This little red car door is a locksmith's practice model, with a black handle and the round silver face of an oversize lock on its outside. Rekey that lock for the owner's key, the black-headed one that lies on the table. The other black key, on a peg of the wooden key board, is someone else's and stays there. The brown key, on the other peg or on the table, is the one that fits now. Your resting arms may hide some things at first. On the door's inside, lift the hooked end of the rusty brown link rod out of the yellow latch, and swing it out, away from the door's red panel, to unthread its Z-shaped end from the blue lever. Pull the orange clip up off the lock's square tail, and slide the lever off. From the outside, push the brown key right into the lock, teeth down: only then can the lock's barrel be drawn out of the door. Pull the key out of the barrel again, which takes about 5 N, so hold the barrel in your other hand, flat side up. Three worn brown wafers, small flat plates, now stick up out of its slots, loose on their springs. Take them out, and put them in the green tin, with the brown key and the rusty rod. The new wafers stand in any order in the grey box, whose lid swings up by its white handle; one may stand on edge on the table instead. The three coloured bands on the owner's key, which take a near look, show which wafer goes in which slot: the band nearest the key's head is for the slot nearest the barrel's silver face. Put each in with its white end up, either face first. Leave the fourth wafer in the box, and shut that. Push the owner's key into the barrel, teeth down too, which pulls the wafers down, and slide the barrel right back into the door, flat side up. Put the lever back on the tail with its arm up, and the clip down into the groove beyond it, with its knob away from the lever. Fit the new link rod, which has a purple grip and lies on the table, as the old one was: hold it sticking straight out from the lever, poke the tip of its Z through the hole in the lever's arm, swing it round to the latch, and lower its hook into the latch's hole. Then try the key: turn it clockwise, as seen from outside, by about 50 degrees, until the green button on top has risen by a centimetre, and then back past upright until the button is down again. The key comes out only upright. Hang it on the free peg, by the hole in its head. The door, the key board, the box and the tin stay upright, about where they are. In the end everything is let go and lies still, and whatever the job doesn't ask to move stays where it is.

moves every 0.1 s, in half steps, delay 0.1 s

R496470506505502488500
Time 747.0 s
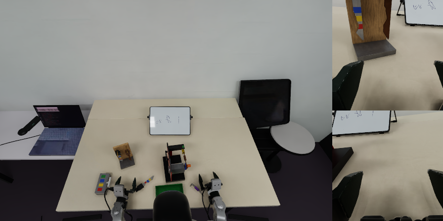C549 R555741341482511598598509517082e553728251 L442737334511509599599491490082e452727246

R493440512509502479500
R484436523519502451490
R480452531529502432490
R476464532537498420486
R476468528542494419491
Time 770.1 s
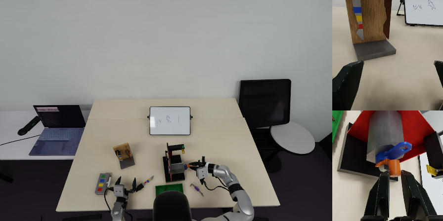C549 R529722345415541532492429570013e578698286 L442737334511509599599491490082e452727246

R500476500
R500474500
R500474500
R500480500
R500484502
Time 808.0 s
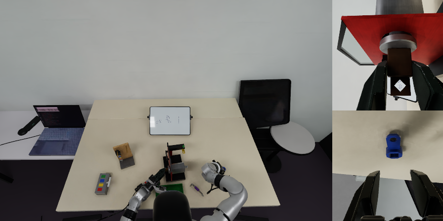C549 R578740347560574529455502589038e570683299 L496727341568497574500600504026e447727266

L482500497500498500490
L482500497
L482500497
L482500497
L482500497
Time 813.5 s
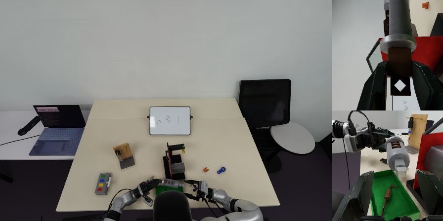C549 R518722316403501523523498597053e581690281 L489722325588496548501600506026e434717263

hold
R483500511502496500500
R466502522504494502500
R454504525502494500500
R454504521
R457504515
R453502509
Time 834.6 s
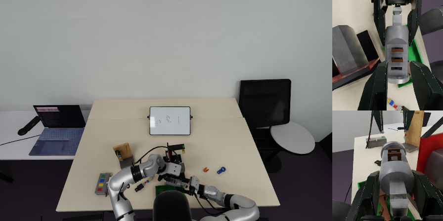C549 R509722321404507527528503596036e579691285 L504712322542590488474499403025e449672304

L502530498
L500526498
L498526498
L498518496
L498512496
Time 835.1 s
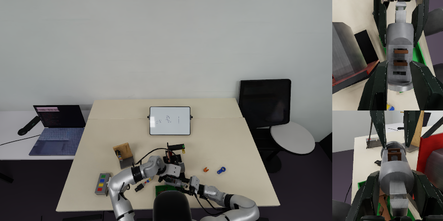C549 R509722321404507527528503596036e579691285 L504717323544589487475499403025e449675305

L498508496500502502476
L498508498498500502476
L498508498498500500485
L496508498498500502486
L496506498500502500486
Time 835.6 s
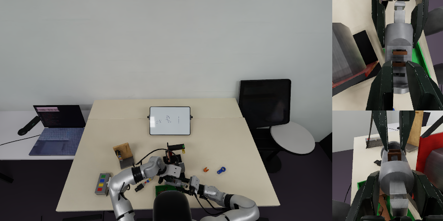C549 R509722321404507528528503596036e579691285 L505718322544589487474499403015e449676305

L496496500
L498486502
L496478502
L496470502
L496464502
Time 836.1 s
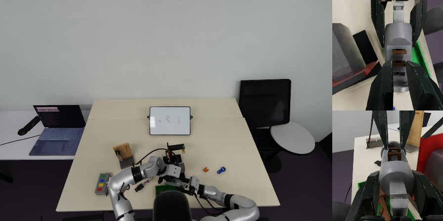C549 R509722321404506527528503596036e579691285 L504716322543589487473499404015e449675305

L496460504
L498470504
L498484504
L500492504
L500492504
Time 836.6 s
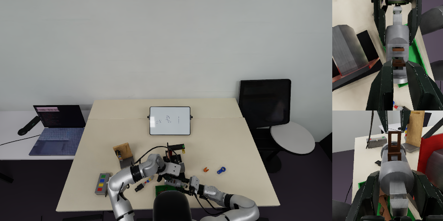C549 R509722321404507527527503596036e579691285 L504712322542590487473499404015e449672304

L502492502
L502494502
L502494502
hold
hold
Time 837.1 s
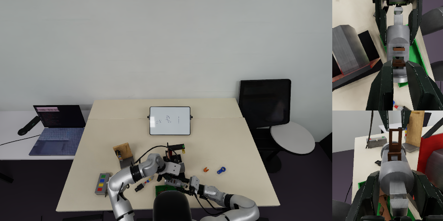C549 R509722321404507527527503596036e579691285 L504711323543589488473500404015e449672304

hold
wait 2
L488480499
L478460501
L448458499500506496490
L426470495500512494490
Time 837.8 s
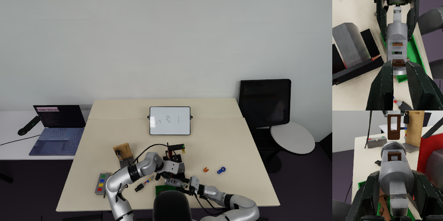C549 R509722321404507527527503596036e579691285 L501706323544589488474500403015e447670302

L418510491502516494490
L429548485502520494490
L455580483502520494490
L475592486504520494490
L497600488504518496490
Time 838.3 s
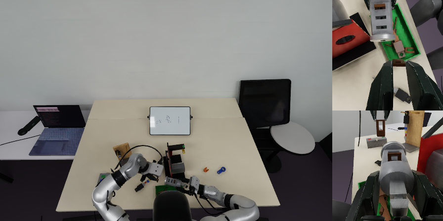C549 R509722321404507527527503596036e579691285 L486712321548586484466501406015e435675295

L505602490504514496490e498540504
L513592493502512498490
L517584491500510498490
L511572493
L504564496
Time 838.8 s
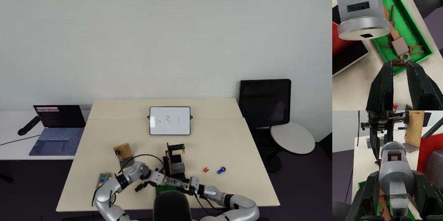C549 R509722321404507527527503596036e579691285 L487731320549585481459504409015e435683295

L500558496
L500556494
L500538494500502500514
L500520494500502500510
L502508494498502500507
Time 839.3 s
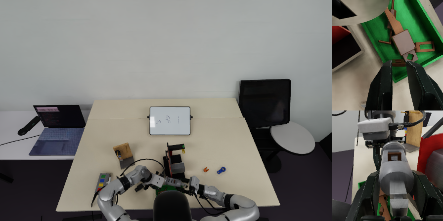C549 R509722321404507527527503596036e579691285 L487741320549586482459505409021e436688296

L503508490
L501508490
L501506490
L501504492
L500504496
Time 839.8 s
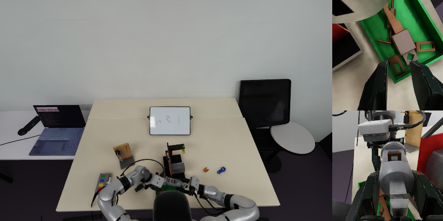C549 R509722321404507527527503596036e579691285 L487742320549585482459504409025e436689296

L502502498
L502500498
hold
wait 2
L498468500
L498436500
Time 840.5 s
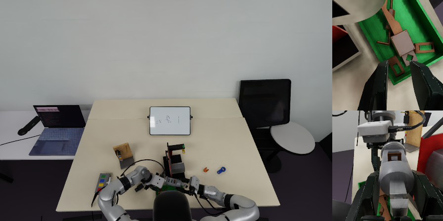C549 R509722321404507527527503596036e579691285 L487742320548586482458504409025e436688296

L488404499496494504500
L478390495492488505500
L484390493487482509500
L501394492485482509500
L538414497487482507500
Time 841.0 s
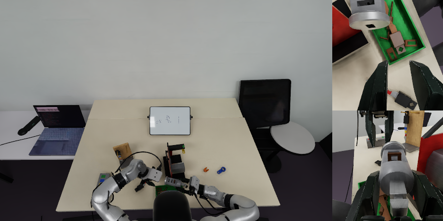C549 R509722321404507527527503596036e579691285 L484722320545588483465499406025e435677295

L562430500491484507500
L588458504498488504500
L594478510502488502500
L587496514506490498500
L577500517510490497500
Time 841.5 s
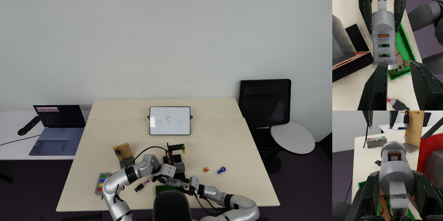C549 R509722321404507527527503596036e579691285 L500711319541589482470495405025e445671302

L545498515508492497500
L521496509504496498500
L503492508
L504494506
L504494504
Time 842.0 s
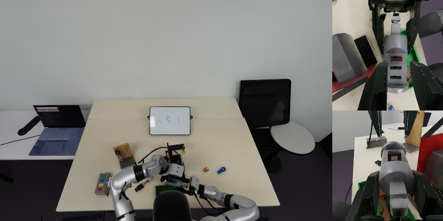C549 R509722321404507527527503596036e579691285 L507712321542590486473498404025e452671305

L504494504
L502496502
L502496502
hold
hold
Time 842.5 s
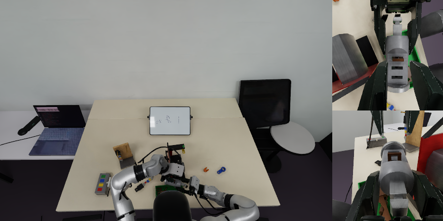C549 R509722321404507527527503596036e579691285 L507711321542590487474498404025e452671305

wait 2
L500512498
L502524496500500498500
L502530494
L502528494
L502524496
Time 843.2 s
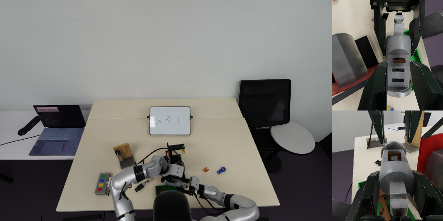C549 R509722321404507527527503596036e579691285 L508714321543589487474499403025e452673305

L502524496
L500518496
L498512496
L496508496498500502476
L496508496498500502476
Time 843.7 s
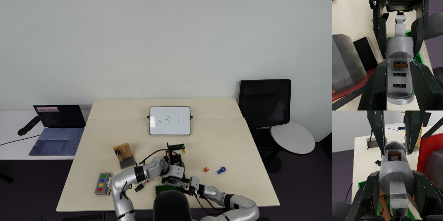C549 R509722321404507527528503596036e579691285 L508717321544589487474499403020e452674306

L498506498498500502486
L498504498498500502486
L498502498498500500486
L498494498
L498486500
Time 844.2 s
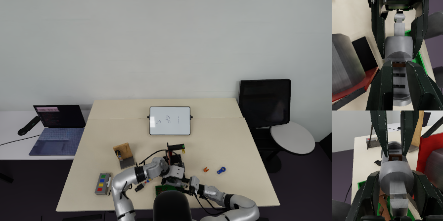C549 R509722321404507527528503596036e579691285 L508718321544589487474499403015e452674306

L498476502
L496468502
R502506500 L496462504
R502510500 L496454506
R504516500496502494490 L498462506
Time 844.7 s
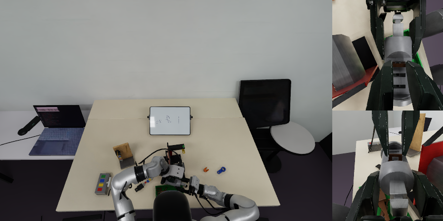C549 R508721321404504526526502596036e579691285 L508714321543589486473498404015e452673305

R502506500 L500480506
L502492504
L502492504
L502492504
L502492504
L502492504
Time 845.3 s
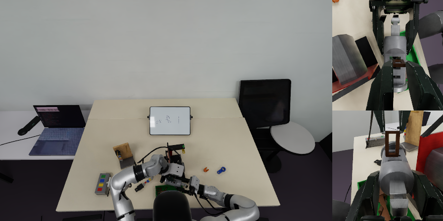C549 R509722321404507528528503596036e579691285 L507711321543589486473498404015e452671305

L502494502
hold
hold
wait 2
L494488500500498500490
L490476499498496500490
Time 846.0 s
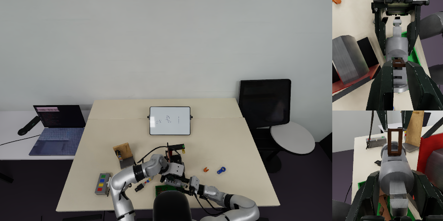C549 R509722321404507528528503596036e579691285 L507710321544589487474499404015e451670305

L480478495492490501490
L473488488486486501490
L465496486484482501490
L465500482482482501490
L465504482480482501490
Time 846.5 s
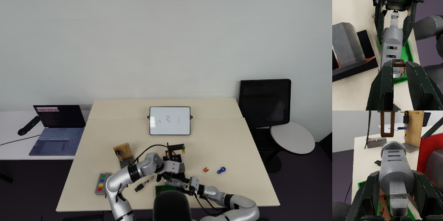C549 R509722321404507528528503596036e579691285 L502706321545588486484493402015e448668302

L463506481480482501490
L451516481476476502490
L441526478470470502490
L441558484468470504490
L449584491470474504490
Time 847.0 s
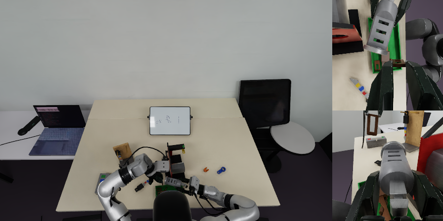C549 R509722321404507528528503596036e579691285 L491709318548586481503477403015e441671298

L470610504482490505490
L485616515494500504490
L495606516502506504490
L497590510504506504490
L500576504
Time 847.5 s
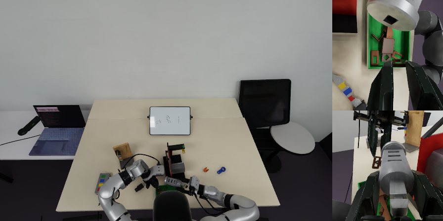C549 R509722321404507528528503596036e579691285 L486730318548584475510466406015e438681298

L500570500
L498546498500502500514
L498524498500502500510e500520498
L500508498500502500507
L500504496
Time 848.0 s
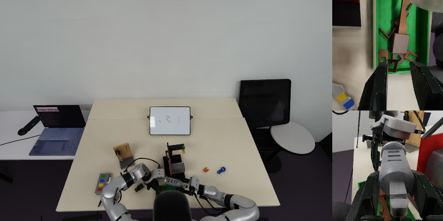C549 R509722321404507528528503596036e579691285 L486740319547585475509468406025e439687299

L502502496
L502504494
L500504496
L500502496
hold
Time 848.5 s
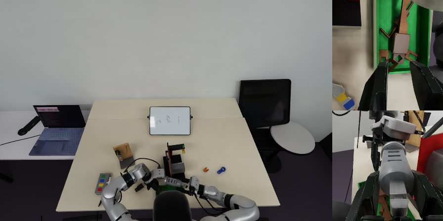C549 R509722321404507528528503596036e579691285 L486740319547585475509468406025e439688299

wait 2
L498470500500498500500
L498438500502494498500
L478448501507466486500
L460480499510440475500
L436504492512420469500
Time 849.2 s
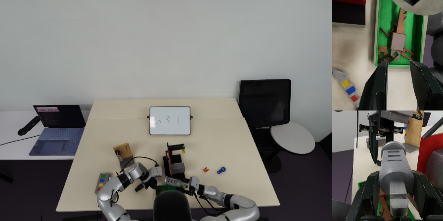C549 R509722321404507528528503596036e579691285 L482735320552584484520469407025e435684294

L431502489518416469500
L413496484522414475506
L403494481523414482506
L389488484525416490506
L383486488524418496500
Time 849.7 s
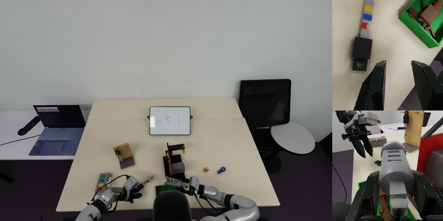C549 R509722321404507528528503596036e579691285 L460739313558576530571471435030e423678267

L370486495524422506500
L360488501521422513500
L355486514522428524500
L350484526522432532500
L376484530518446529500
